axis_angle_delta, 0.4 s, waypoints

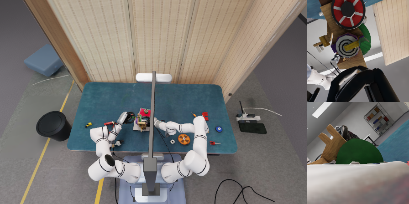R 414 81 139, 20 97 16, 73 -3 -68, 89, tips -31 74 140, -41 149 148, -35 73 84, -48 74 69, -61 80 56. L 416 122 191, -3 -99 11, 94 1 34, 0, tips 21 96 104, 51 104 132, 44 73 82, 57 75 69, 70 80 55. Camera -156 -2 1303, 54 -1 -84, -1 -100 1

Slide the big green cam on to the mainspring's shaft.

right position: -0.1 -0.1 -0.1; rotation: -0.29 0.50 -0.82 0.2; gripper: 10.3; thumb: -0.1 -0.4 0.2; index: 0.1 0.4 -0.1
left position: 0.8 6.0 -2.4; rotation: 0.98 -0.11 0.14 13.6; gripper: 5.5; thumb: 0.9 -1.0 1.8; index: 0.1 2.5 0.8
